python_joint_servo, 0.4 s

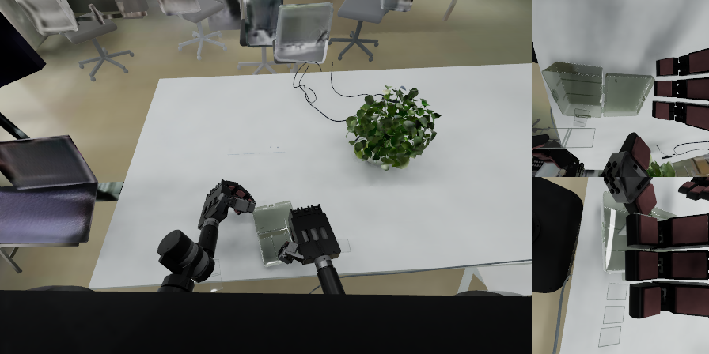R joints 86 -103 -105 -64 9 -21 -19, 421 -62 118, 34 86 -38, 77 -49 -42, 0, tips -16 95 158, -22 82 114, -25 101 90, -23 121 67. L joints 81 118 82 66 90 -7 72, 540 77 140, 61 -79 12, -46 -22 86, 60, tips -23 -99 157, -25 -155 168, -28 -181 147, -27 -199 119. Torso joints 13. Base. Camera 110 -2 933, 57 3 -82, 2 -100 -2
right.servo_j([1.510, -1.800, -1.829, -1.118, 0.153, -0.369, -0.339])
right.gripper.move(0.000)
right.move_thumb(-0.016, 0.095, 0.158)
right.move_index(-0.022, 0.082, 0.114)
right.move_middle(-0.025, 0.101, 0.090)
right.move_ring(-0.023, 0.121, 0.067)
left.servo_j([1.417, 2.065, 1.428, 1.158, 1.569, -0.126, 1.261])
left.gripper.move(0.060)
left.move_thumb(-0.023, -0.099, 0.157)
left.move_index(-0.025, -0.155, 0.168)
left.move_middle(-0.028, -0.181, 0.147)
left.move_ring(-0.027, -0.199, 0.119)
torso.move(0.013)
base.move(0.000, 0.000, 0.000)

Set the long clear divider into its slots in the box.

right.servo_j([1.524, -1.816, -1.816, -1.023, 0.122, -0.475, -0.351])
right.move_thumb(-0.017, 0.094, 0.158)
right.move_index(-0.022, 0.083, 0.114)
right.move_middle(-0.024, 0.101, 0.090)
left.servo_j([1.414, 2.026, 1.486, 1.162, 1.463, -0.166, 1.305])
left.gripper.move(0.059)
left.move_thumb(-0.023, -0.099, 0.156)
left.move_index(-0.025, -0.154, 0.168)
